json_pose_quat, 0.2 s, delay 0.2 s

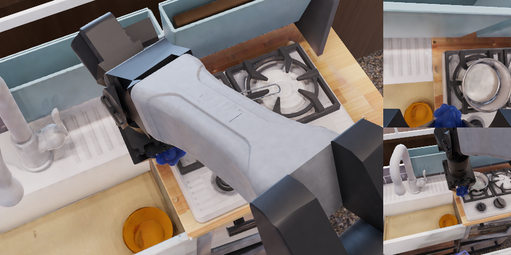R 328 26 74, 35 -19 -92, -9 -98 17, 39. Camera 35 139 725, 42 -21 -88, -45 -89 0
{"arm": {"position": [0.328, 0.026, 0.074], "rotation": [0.090, 0.979, -0.030, 0.181], "gripper": 0.039}}

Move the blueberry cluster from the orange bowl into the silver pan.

{"arm": {"position": [0.367, -0.046, 0.091], "rotation": [0.076, 0.969, 0.001, 0.236], "gripper": 0.032}}
